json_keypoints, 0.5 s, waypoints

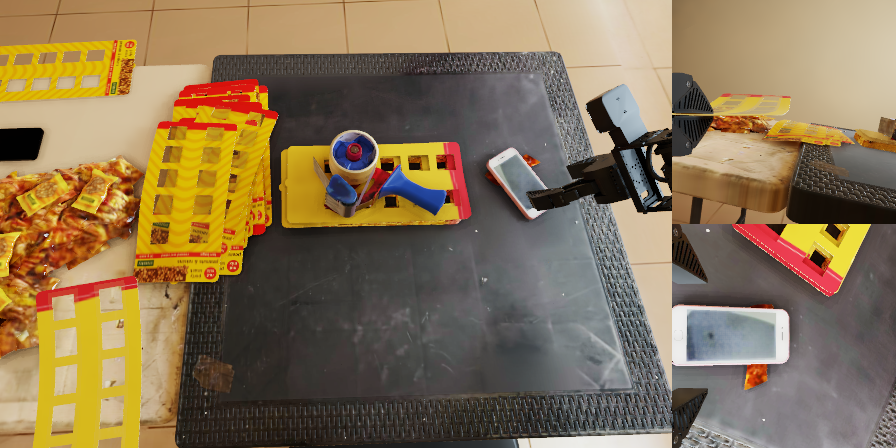R 537 -224 67, 36 21 -91, 51 -86 0, 92. L 64 514 79, 99 9 -9, -7 -16 -99, 2. Camera 190 172 749, 39 -2 -92, -4 -100 0
{"right": {"points": [493.5, -250.0, 176.1, 508.2, -175.9, 67.2, 565.3, -272.7, 67.1]}, "left": {"points": [-55.5, 504.3, 89.6, 62.9, 512.8, 68.7, 64.4, 516.2, 90.0]}}

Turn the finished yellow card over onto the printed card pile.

{"right": {"points": [493.6, -250.1, 175.9, 508.1, -175.7, 67.1, 565.5, -273.0, 66.9]}, "left": {"points": [53.8, 466.9, 157.9, 172.8, 483.8, 150.1, 169.7, 499.5, 162.2]}}
